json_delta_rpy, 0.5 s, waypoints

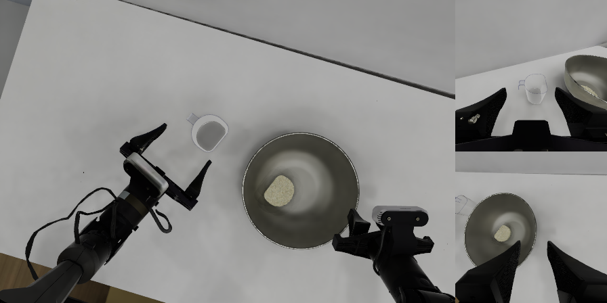R 389 -154 139, 45 27 -85, 25 -95 -17, 44. L 402 189 108, 86 -34 -38, -36 -93 0, 100. Camera 388 99 953, 4 1 -100, 32 -95 0

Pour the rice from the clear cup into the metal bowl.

{"right": {"position": {"x": -4.1, "y": -3.4, "z": 0.2}, "rotation": {"roll": -0.3, "pitch": 0.5, "yaw": -0.2}, "grip": 0.45}, "left": {"position": {"x": -1.5, "y": -0.5, "z": -0.5}, "rotation": {"roll": -0.1, "pitch": 1.0, "yaw": -0.6}}}
